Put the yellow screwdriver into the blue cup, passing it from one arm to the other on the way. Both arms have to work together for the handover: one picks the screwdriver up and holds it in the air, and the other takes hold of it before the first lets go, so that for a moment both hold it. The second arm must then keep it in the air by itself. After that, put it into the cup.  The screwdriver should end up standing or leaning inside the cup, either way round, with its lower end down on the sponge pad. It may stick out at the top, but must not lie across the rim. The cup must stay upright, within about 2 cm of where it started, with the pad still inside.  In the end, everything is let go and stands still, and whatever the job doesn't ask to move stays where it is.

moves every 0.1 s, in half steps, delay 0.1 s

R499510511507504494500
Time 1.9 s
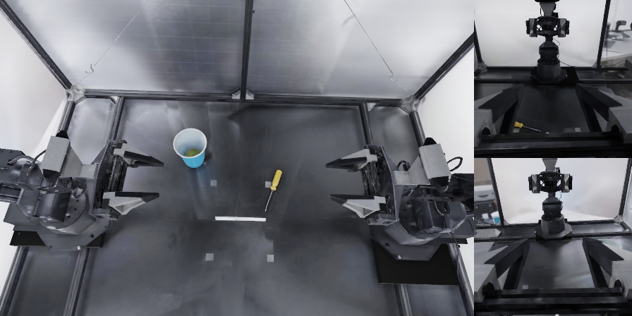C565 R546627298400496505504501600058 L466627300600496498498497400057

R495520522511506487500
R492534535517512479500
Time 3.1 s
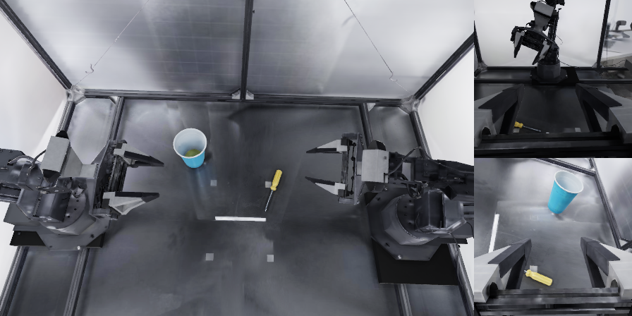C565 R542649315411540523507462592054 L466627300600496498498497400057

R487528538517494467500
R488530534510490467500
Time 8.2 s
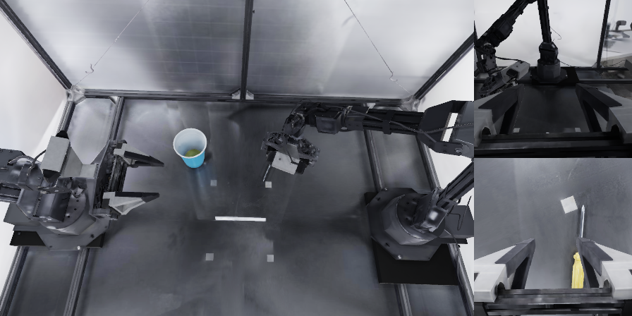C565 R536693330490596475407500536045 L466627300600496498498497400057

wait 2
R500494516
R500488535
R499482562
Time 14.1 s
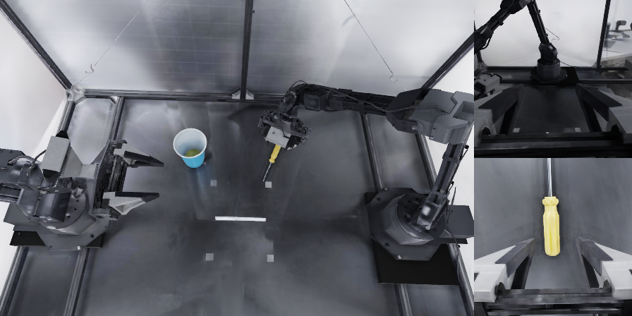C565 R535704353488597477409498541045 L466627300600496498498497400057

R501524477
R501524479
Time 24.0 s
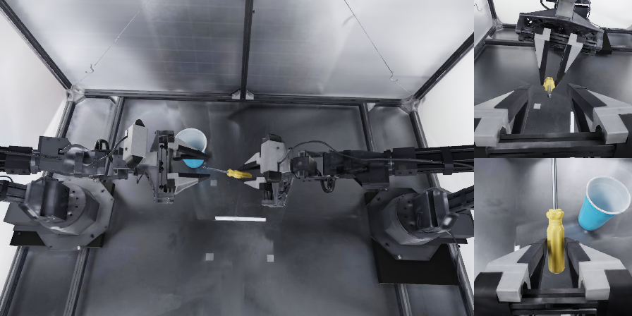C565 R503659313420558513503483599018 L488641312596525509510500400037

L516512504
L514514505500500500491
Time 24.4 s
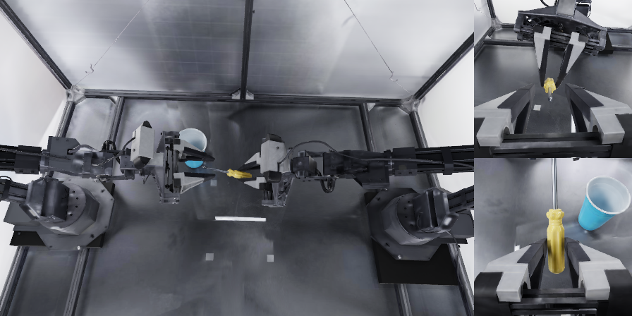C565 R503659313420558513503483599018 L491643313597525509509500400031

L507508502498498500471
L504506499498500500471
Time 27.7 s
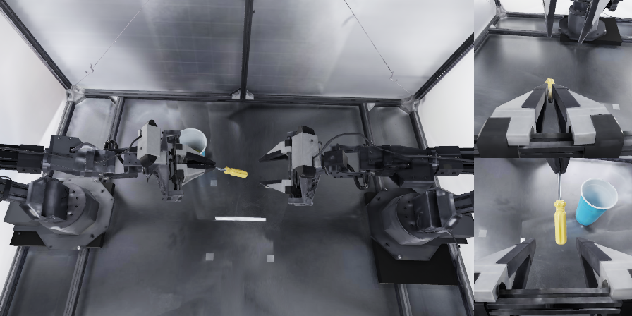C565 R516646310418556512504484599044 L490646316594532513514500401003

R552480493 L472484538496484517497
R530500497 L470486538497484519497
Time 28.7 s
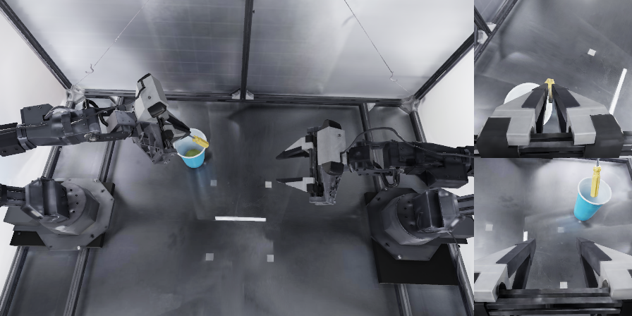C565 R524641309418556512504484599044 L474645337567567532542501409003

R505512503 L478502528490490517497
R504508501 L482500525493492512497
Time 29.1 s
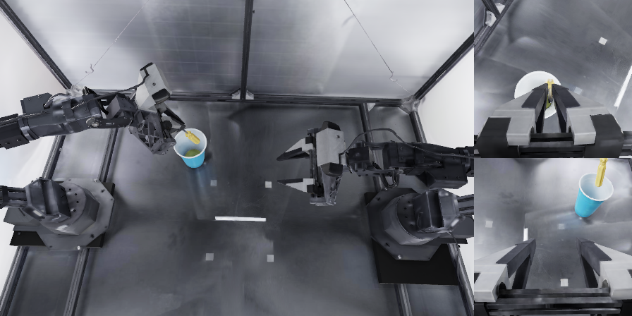C565 R524642309419558512504484599044 L471646342559575532547501412003

R500504502 L490498511496496507497
R500504502 L491498513496496507497
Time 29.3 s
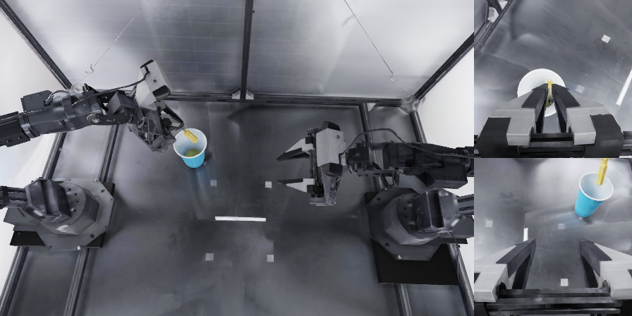C565 R524642309419558512504484599044 L470646342557576531547501412003

R502504501 L489498515496496507497
R500504502 L491498515495498505497
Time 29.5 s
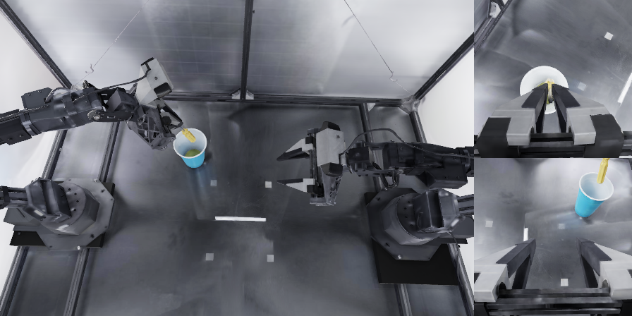C565 R524642309419558512504484599044 L469646343555578531549501413003

R500504502 L492500510495498505497
R501504504 L495498505
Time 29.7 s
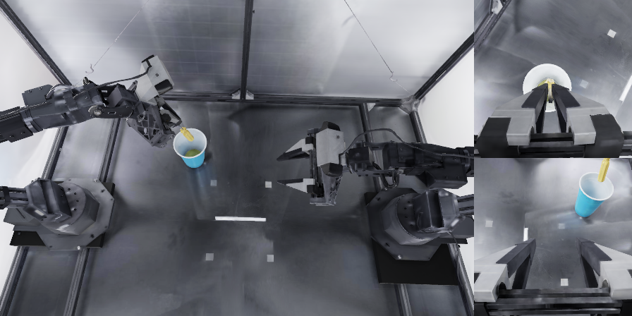C565 R524642309419558512503484599044 L468647345553580530549500413003

R500504502 L498496500
L500496500
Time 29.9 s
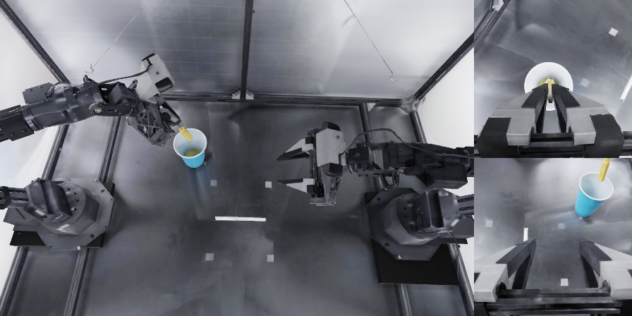C565 R524642309419558512503484599044 L468647345552580530550500413003

R500504502 L500496500
R501504504 L500496500
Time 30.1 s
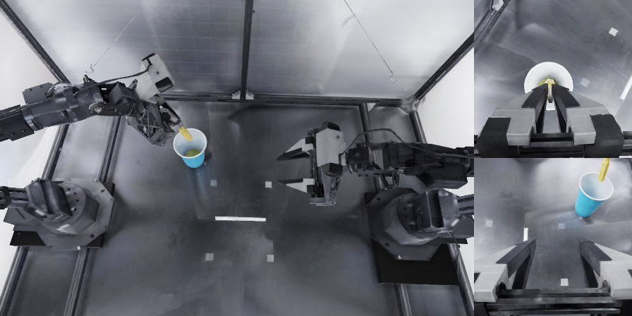C565 R524642309419558512503484599044 L468647345552580530550500413003

L500496500
R500504502 L500496500
R500504502 L500496500
R500504502
R502504501
R500504502
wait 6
L498518500
L496538501
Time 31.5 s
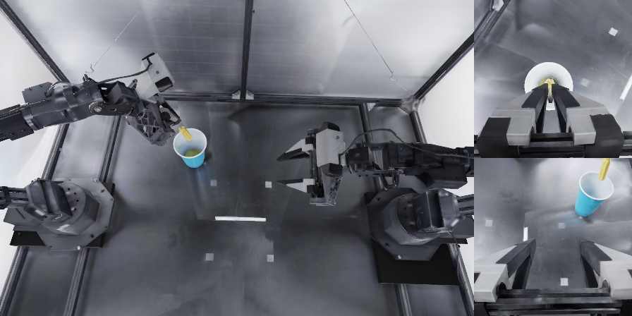C565 R524642309419558512503484599044 L468646345552580530550500413003

L494566501
L492586500
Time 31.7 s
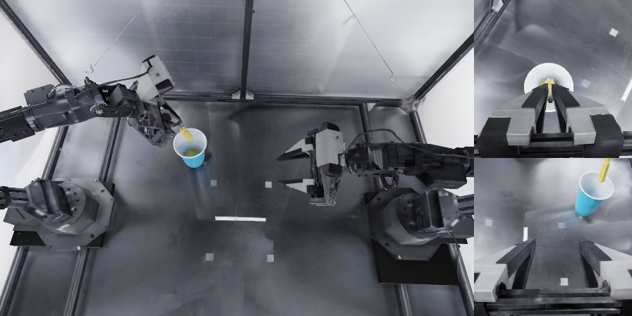C565 R524643309419558512503484599044 L468649346553580530550500413003

L494568500
L496570499
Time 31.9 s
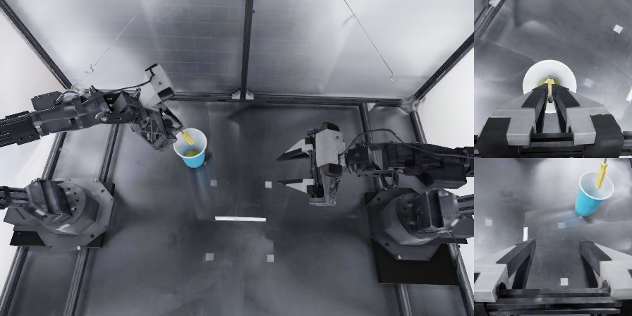C565 R524643309419558512503484599044 L468654346553579530550500413003

L496576499
L493568498
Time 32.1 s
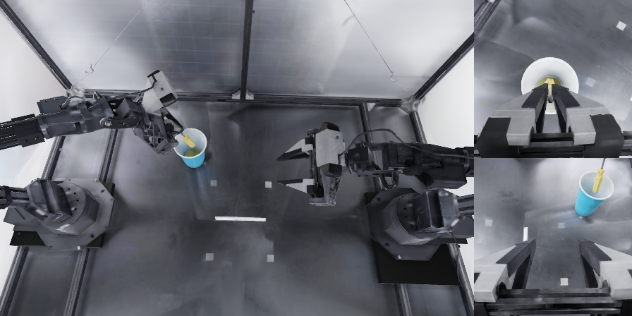C565 R524643309419558512503484599044 L468660346553579530550500413003

L493560498
L493554498
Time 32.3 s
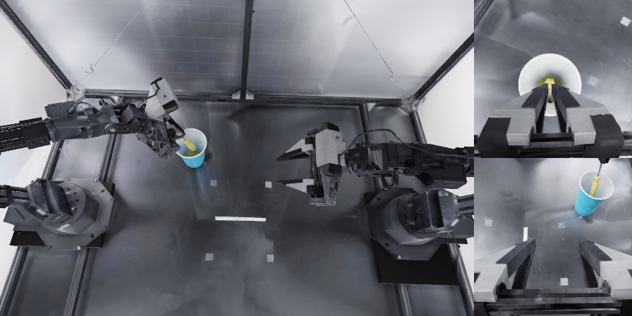C565 R524643309419558512503484599044 L468665346553579530549500413003

L493552498
L493546496
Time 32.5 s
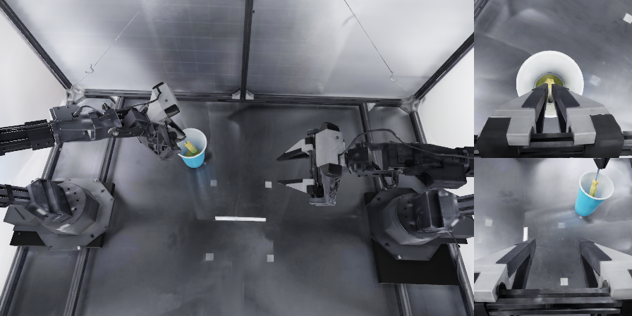C565 R524643309419558512503484599044 L468668346553579530549500413003

L493540496
L493530496
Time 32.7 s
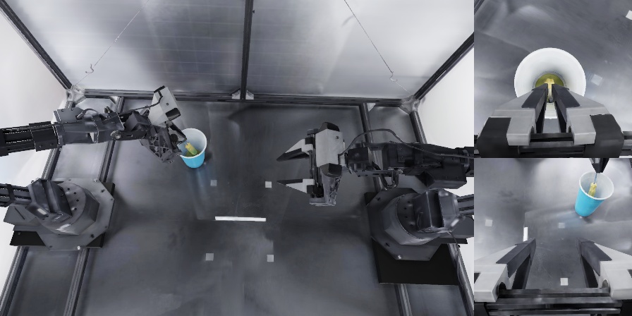C565 R524643309419558512503484599044 L468672346553579530549500413003

L493528498
L493528498
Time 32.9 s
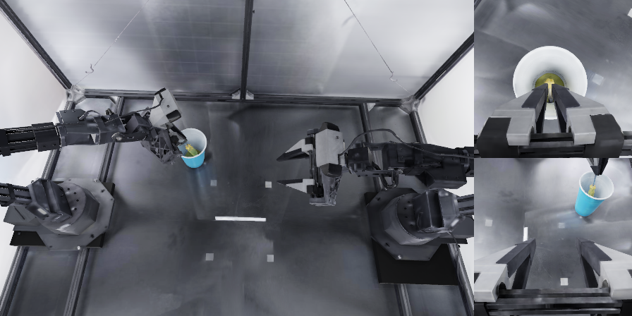C565 R524643309419558512503484599044 L468673346553579530549500413003

L493530498
L493530496
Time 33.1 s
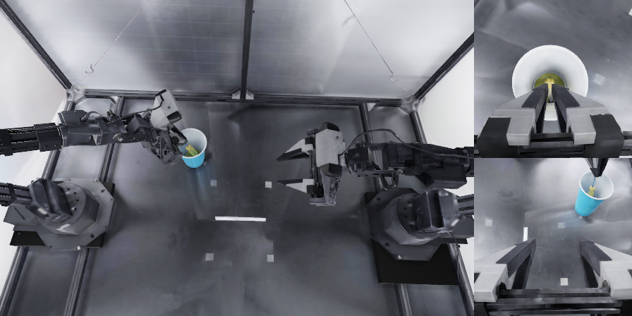C565 R524643309419558512503484599044 L468675346553579530549500413003

L493528496
L493522496
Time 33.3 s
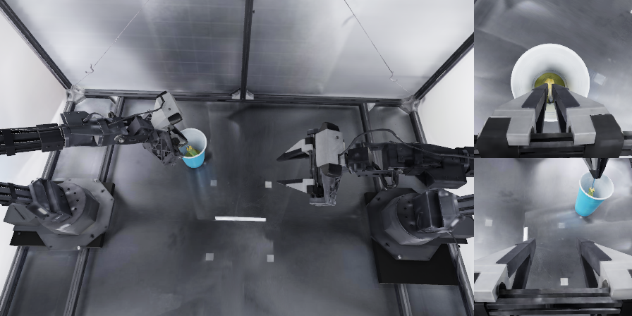C565 R524643309419558512503484599044 L468676346553579530549500413003

L490518494
L490514494
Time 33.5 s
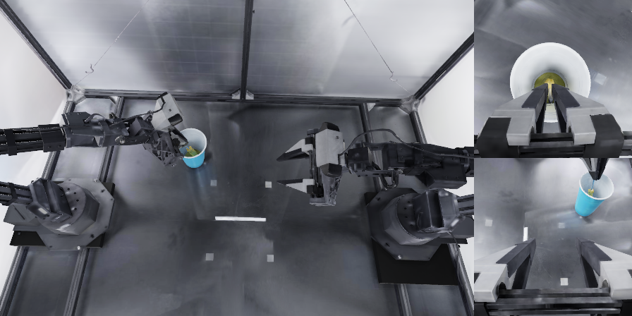C565 R524643309419558512503484599044 L468677346553579530549500413003

L493512496
L493512496
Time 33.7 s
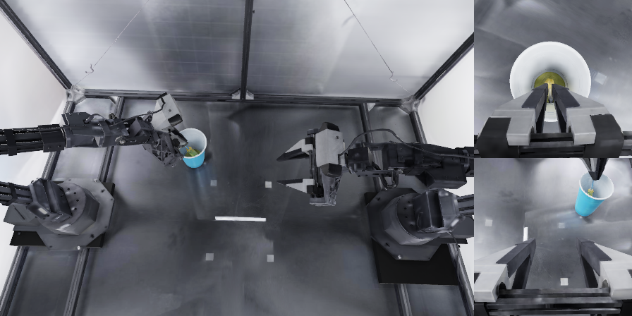C565 R524643309419558512503484599044 L468677346553579530549500413003

L493512496
L493512496
L493512496
L493512496
L493508496
L495506497
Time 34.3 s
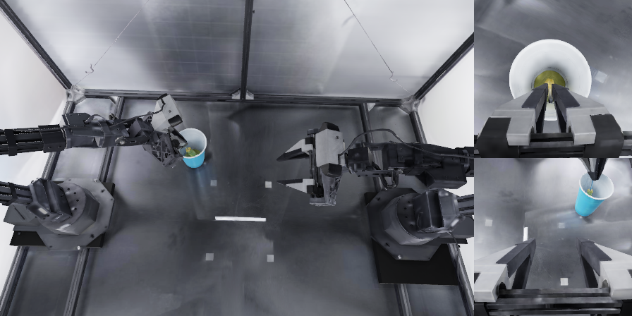C565 R524643309419558512503484599044 L468678346552580530549500413003

L498502499
hold
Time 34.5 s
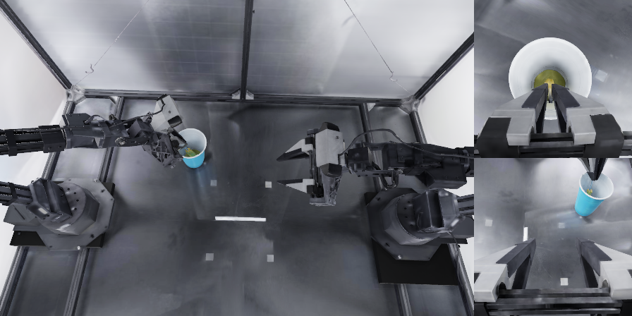C565 R524643309419558512503484599044 L468678346552580530549500413003

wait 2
L498502499499498502519
L498502499499498502519
L500502498499500502514
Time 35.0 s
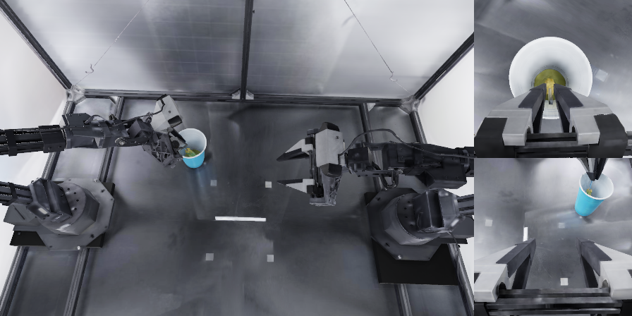C565 R524643309419558512503484599044 L467679346551580530550500413014

hold
hold
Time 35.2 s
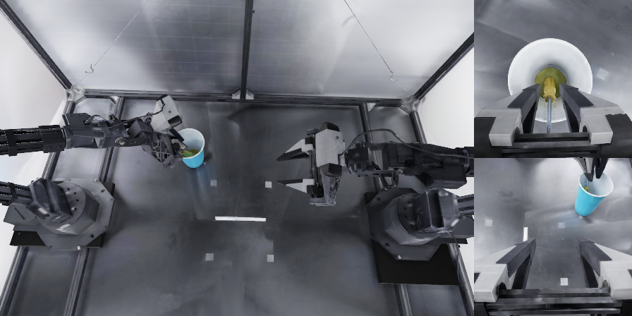C565 R524643309419558512503484599044 L467679346551581530550500414021

hold
hold
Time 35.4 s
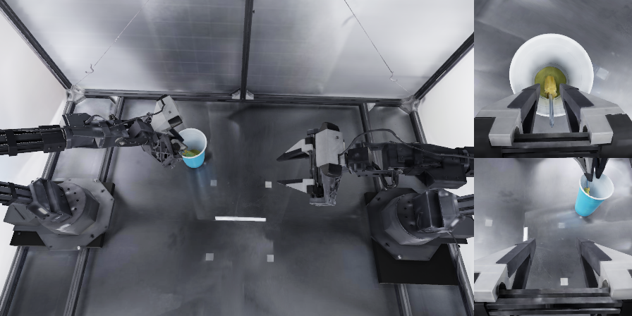C565 R524643309419558512503484599044 L467679346551581529550500414021

L500478498
L497456497
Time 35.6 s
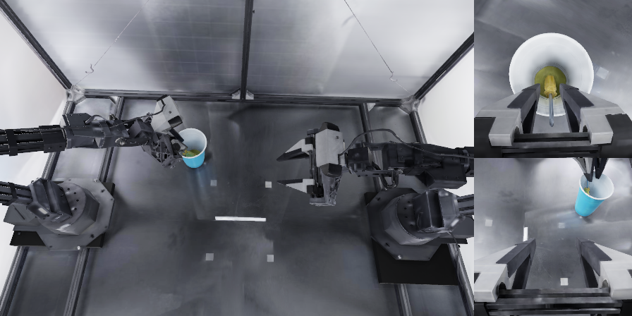C565 R524643309419558512503484599044 L467679346550581529550500414021

L488428493501500498508
L483408490503500495508
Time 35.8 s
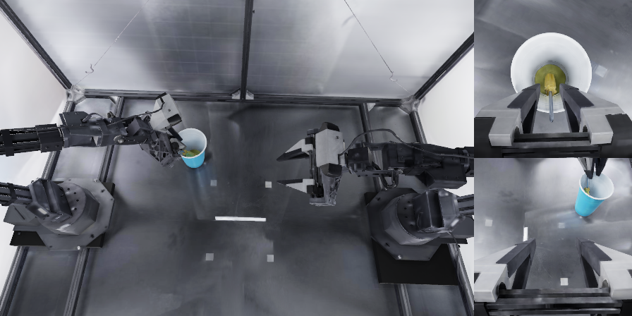C565 R524643309419558512503484599044 L466677345549582529550500414021

L478402485503500495509
L473400484501500498506
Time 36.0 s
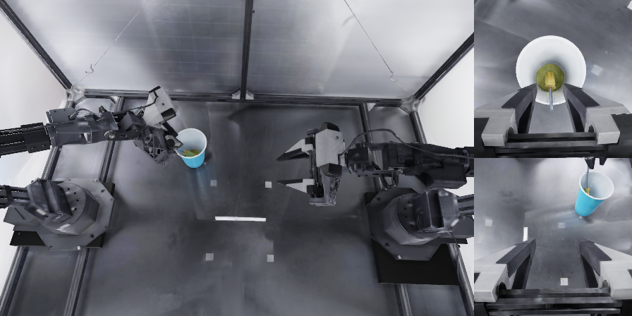C565 R524643309419558512503484599044 L464668344550582529550500414030

L473410484501500498509
L475418482501500498506
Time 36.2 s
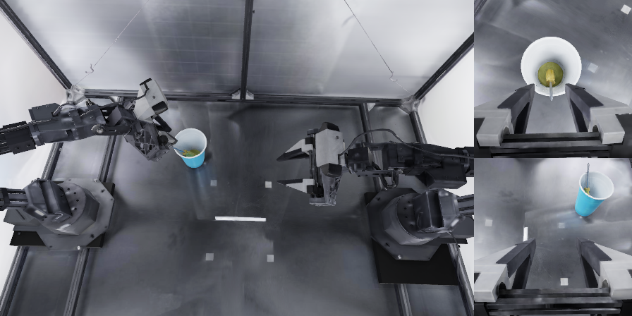C565 R524643309419558512503484599044 L461661343550582529550500414035

L485444489
L494470493
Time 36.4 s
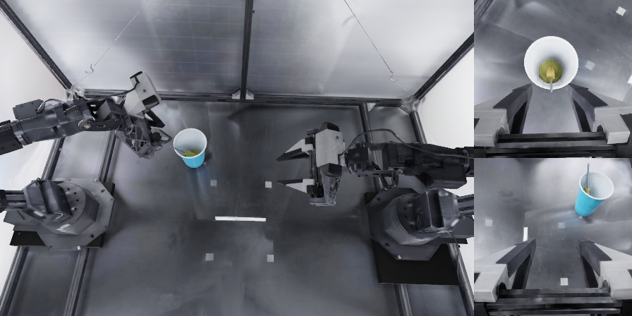C565 R524643309419558512503484599044 L459656342550581529550500414039

L501486498
L504490499
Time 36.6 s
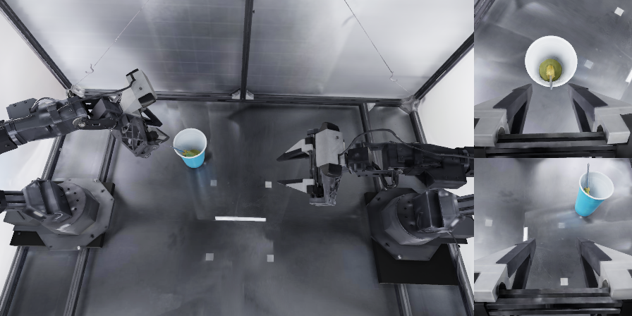C565 R524643309419558512503484599044 L458653341550581529550500414039

L504490499
L504492499
L504492499
L504492499
L504492499
L504492499
L502492500
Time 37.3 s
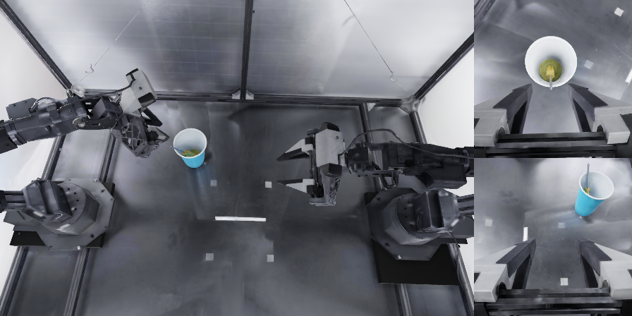C565 R524643309419558512503484599044 L458653341550581529550500414039

L502494500
hold
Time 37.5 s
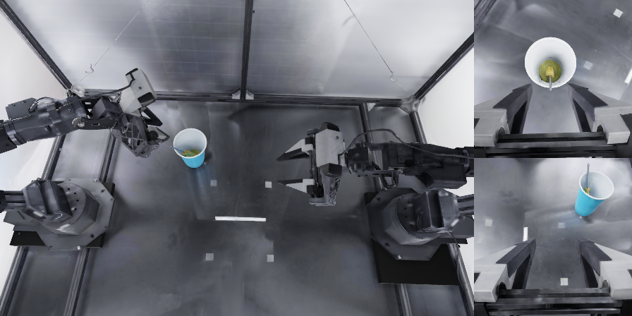C565 R524643309419558512503484599044 L459652341551581530550500414039

hold
hold
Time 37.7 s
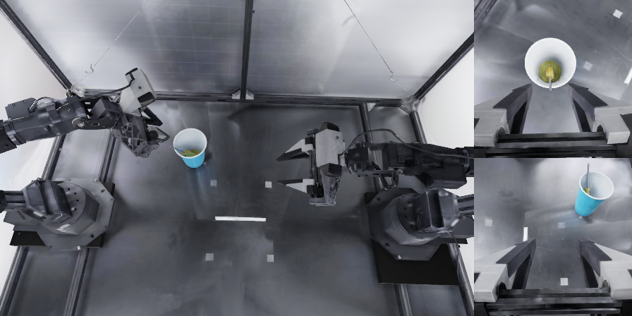C565 R524643309419558512503484599044 L459652341551581530550500414039

hold
hold
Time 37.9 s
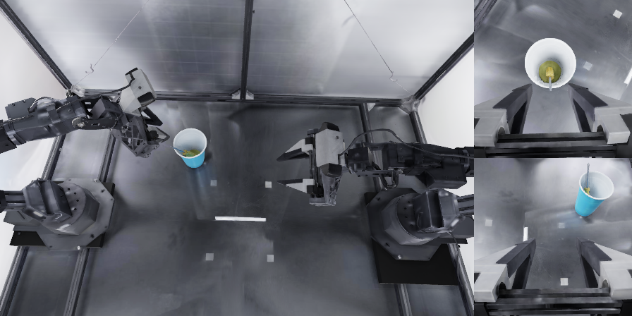C565 R524643309419558512503484599044 L459652341551581530550500414039

hold
hold
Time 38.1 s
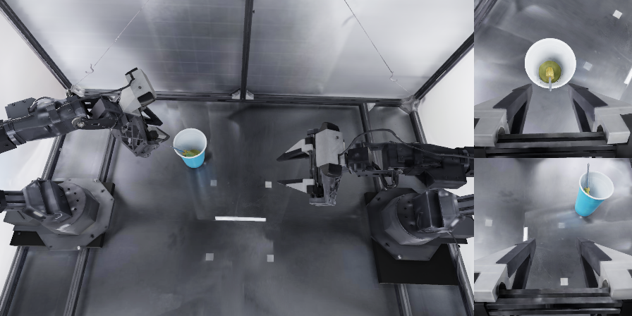C565 R524643309419558512503484599044 L459652341551581530550500414039

hold
hold
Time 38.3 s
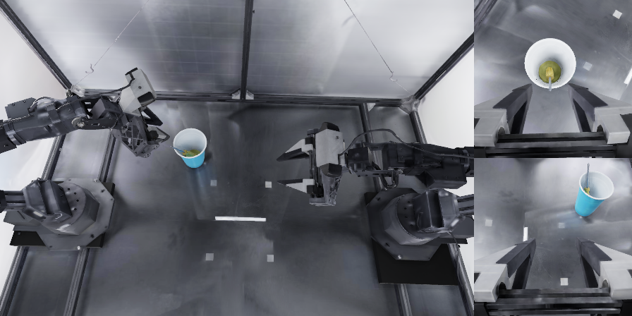C565 R524643309419558512503484599044 L459652341551581530550500414039

hold
hold
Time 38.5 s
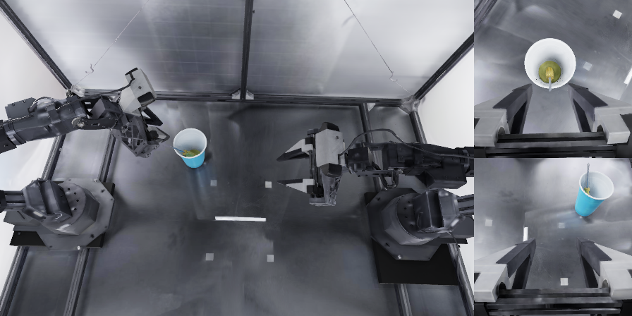C565 R524643309419558512503484599044 L459652341551581530550500414039

hold
hold
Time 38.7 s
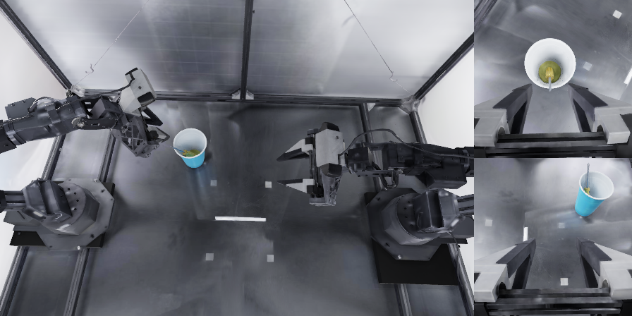C565 R524643309419558512503484599044 L459652341551581530550500414039

done
